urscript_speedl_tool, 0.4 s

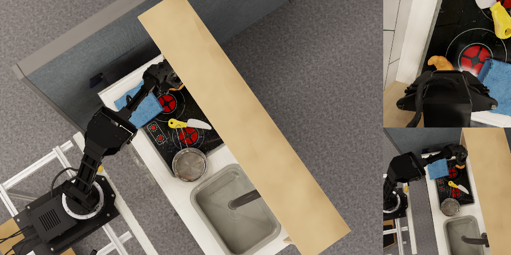R -60 1626 412, 0 100 0, -60 0 -80, 50. Camera 1662, 0 99 17, 100 0 0

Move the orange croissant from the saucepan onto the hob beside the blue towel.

speedl(in_tool([0.000, -0.004, 0.024, 0.00, 0.00, 0.00]), a=5)
rq_move(27)
